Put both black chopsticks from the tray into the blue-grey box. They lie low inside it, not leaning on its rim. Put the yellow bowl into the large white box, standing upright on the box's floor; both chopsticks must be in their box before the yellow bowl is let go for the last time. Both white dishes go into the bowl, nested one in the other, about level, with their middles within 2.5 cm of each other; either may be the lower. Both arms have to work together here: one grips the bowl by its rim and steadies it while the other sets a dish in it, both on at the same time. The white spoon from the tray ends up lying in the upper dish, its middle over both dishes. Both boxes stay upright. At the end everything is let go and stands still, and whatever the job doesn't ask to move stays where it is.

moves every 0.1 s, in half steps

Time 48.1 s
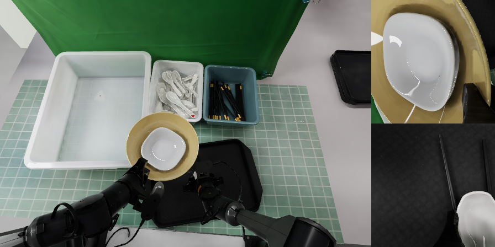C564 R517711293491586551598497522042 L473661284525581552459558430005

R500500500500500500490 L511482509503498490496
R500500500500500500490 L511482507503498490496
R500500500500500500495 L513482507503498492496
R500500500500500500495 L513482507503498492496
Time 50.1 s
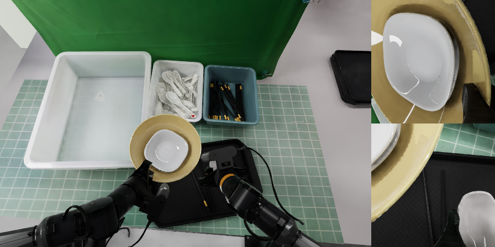C564 R527671292488585552597498525041 L476664283524581553462558428005

R499404516502490506500 L544526493505492492496
R499406514502488506500 L542524493505492492496
R479418519500484504500 L544526493506490494496
R458430525498478500500 L546528493504488494496
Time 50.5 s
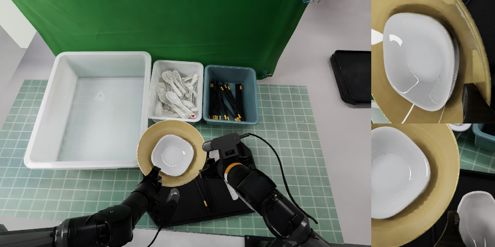C564 R525657296482584552595500533041 L482670281522581554465559427005

R454448525496480498500 L540524495504488494496
R444480526492482497500 L538524493504488494496
R436504528488484495500 L538524493506486494496
R432516529487484493500 L538524493506484494496
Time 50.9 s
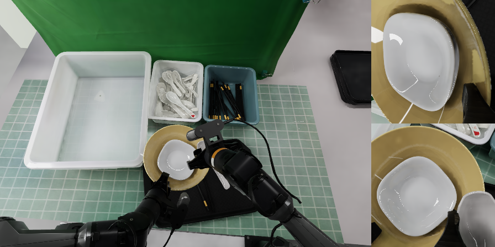C564 R515655301480587545591499541041 L487677278518581556470559425005

R428522527487484493500 L526510498506488494496
R425526523490484495500 L516496505506492494496
R429524519490484495500 L509486509506496494496
R451516511492488497500 L507484510506498496496
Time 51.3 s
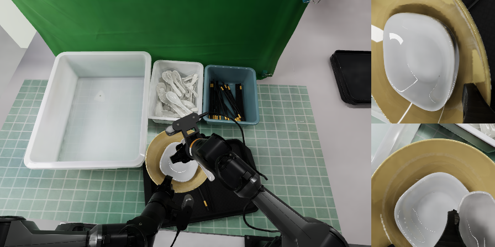C564 R504661306482591538587497549041 L489679277517581557473559424005

R460512507494490498500 L507484510506498496496
R464510504496492500500 L507484510506498496496
R464510504496492500500 L507484510506498496496
R468508504496492500500 L507484510506498496496
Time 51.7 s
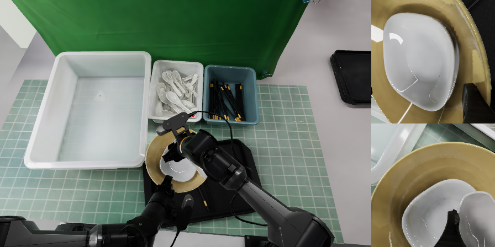C564 R499664307482592534585497552041 L489679277517580557473559424005

R474504502496494500500 L507484510506498496496
R478502502496494500500 L505486508
R480500501 L502492504
R480500501 L500496502
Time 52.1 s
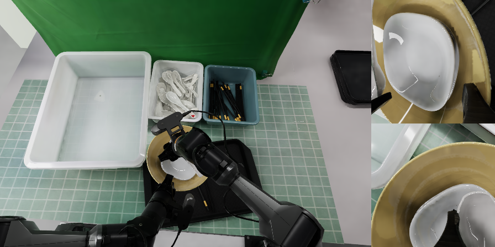C564 R496666308482593532584497554041 L490678278519579559474561426005

R480500499498494500500
R482498499
R488494499
R492492499
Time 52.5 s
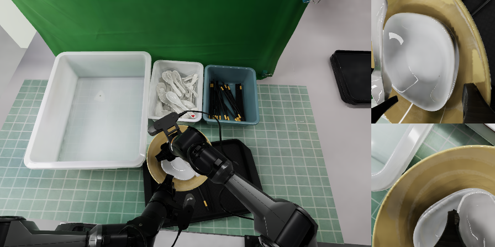C564 R494668308483593531583497555041 L490677278519579559474562426005

R494490498
R494490498
R496490498
R496490498
R496490496
R496490496
R496490498
R496490498
R496490498
R496490498
R496490496
R496492498
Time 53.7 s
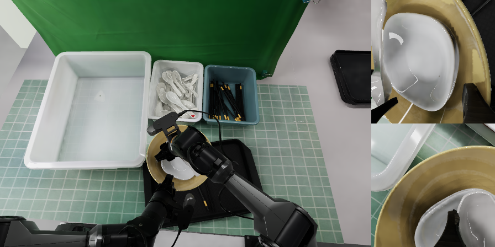C564 R493667308482593531583497556041 L490677278519579559474562426005

R498494498
R498494498
R498496498
R500496500
R500494500
R498494498
R498496500
R500496500
R500496500
R498496500
R498496500
R504510498
R508522495
R508528495
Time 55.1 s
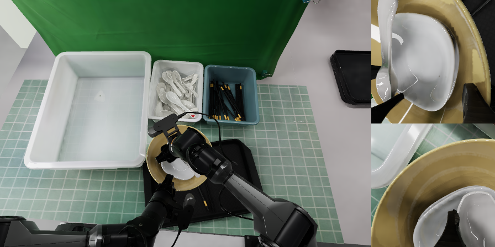C564 R494671307483594529583497556041 L490677278519579559474562426005

R504512498
R502502500504500506500
R504500500504500506500
R504502500504500506500
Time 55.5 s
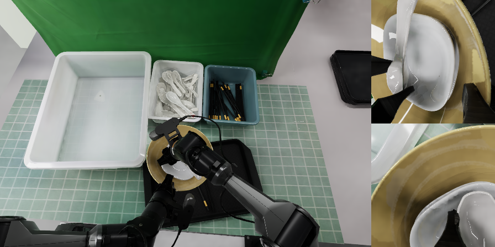C564 R495674306483594529583497556041 L490677278519579559474562426005

R504504500502500506500
R504504500502500506500
R504502500504500506500
R504496504504502504500
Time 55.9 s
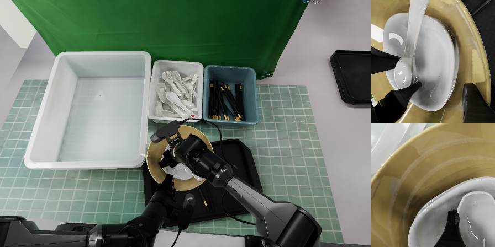C564 R495677305483594529582498557041 L490677278519579559474562426005

R504492506504502504500
R502488506504502504500
R502488506504502504500
R502488506504502504500
R502488506504502504500
R502488506504502504500
R502490504
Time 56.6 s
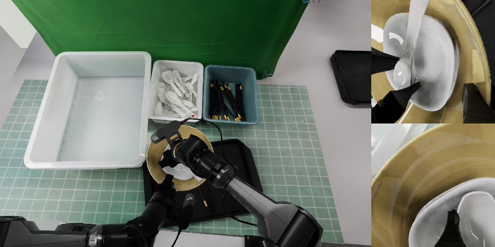C564 R495676305482594530582498557041 L490677278519579559474562426005

R504494504
R504498504
R504500504
R502500502
R502498502
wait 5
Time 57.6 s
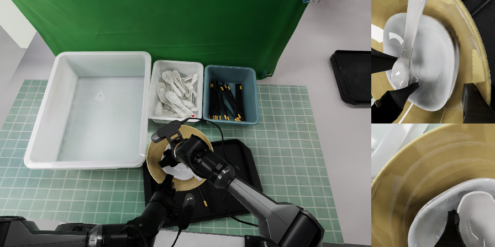C564 R495675306481593530582498557041 L490677278519579559474562426005

R502500502500500500514
R502500502500500500513
R500500500500500500507
hold
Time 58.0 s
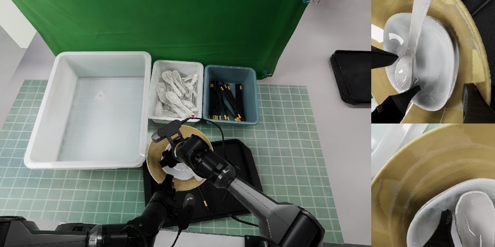C564 R495675306481593531583498556053 L490677278519579559474562426005

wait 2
R508472495502500502500
R516444493
R521422489502502504500
R517440491
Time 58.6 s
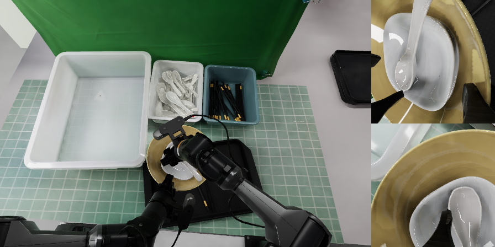C564 R497667305480592533583499555053 L490677278519579559474562426005

R530446492504504504500
R541448491509504507500
R553440490511506509500
R539458491508504505500
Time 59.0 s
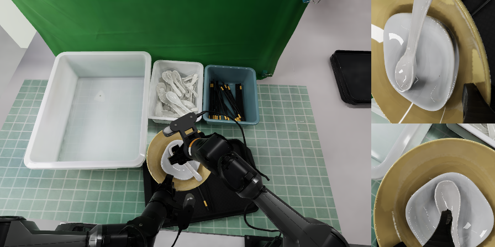C564 R503656304476589539585500552053 L490677278519579559474562426005

R555454488515506509500 L496466522
R577446485521508515500 L493430545498500498496
R585458478521514515500 L484416555
R576472473521518515500 L472416556500500496496
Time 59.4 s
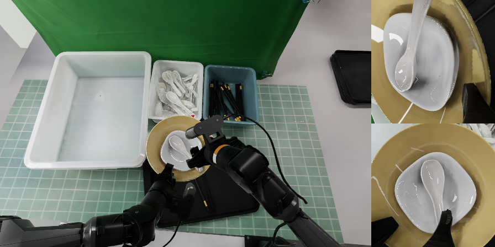C564 R516648301472582550588501547053 L490668285518579559474562426005

R560492472515518511500 L469430548
R532530476504518506500 L463450547498494498496
R510558477496518500500 L459462549498492496496
R496580476490518497500 L453468551498490496496
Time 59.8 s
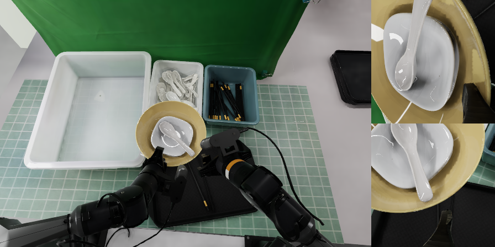C564 R522653296476580555593502537053 L483661294514579559477561424005

R491558483492512497500 L468476534498494494496
R491556481494510496500 L466478534500494494496
R488564475496510496500 L461478539500492494496
R488580469494512494500 L453476545499490492496
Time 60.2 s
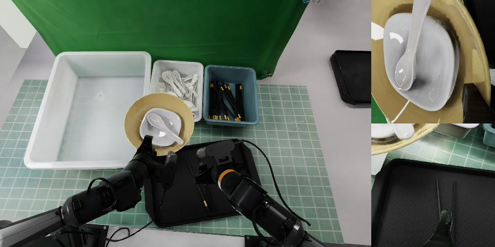C564 R522663292482583553595502530053 L475660301508581559482559421005

R490584467496512494500 L443472550501488492496
R490582465496510494500 L441470548501488492496
R490580467497508492500 L445472546503490490496
R492580464497506492500 L445472544505490490496
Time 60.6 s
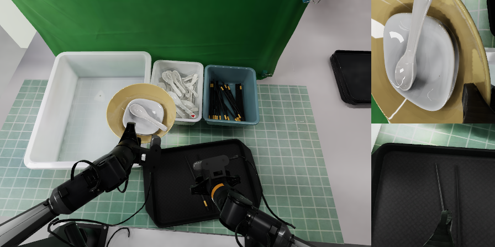C564 R521675286487584553597499524053 L463658309501581558489558419005

R495580462500506494500 L445470542505488490496
R495576462500504494500 L449470542507490489496
R496552476 L451476547507490489496
R497528488 L452480555507490489496
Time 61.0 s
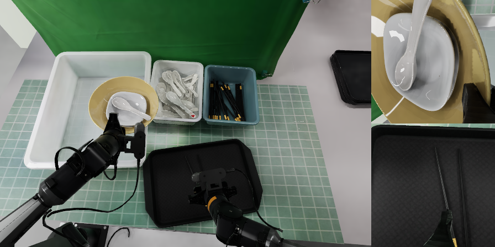C564 R521685281490584554598499520053 L451657315494582557497557418005

R498514496 L458482557509490489496
R498512498 L462492563509490489496
R500512498 L463502569509490489496
R500512496 L469506568507492489496
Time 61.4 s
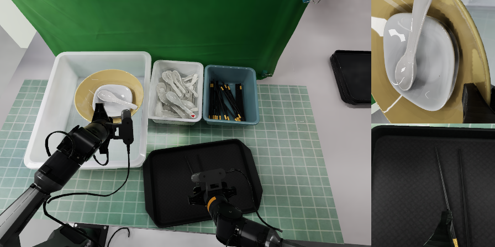C564 R521685281490583554598499521053 L440658324489582556505557418005

R500512496 L465506569509492491496
R500512498 L462504567509492491496
R500512498 L464500565511494489496
R500512498 L479492550511496489496
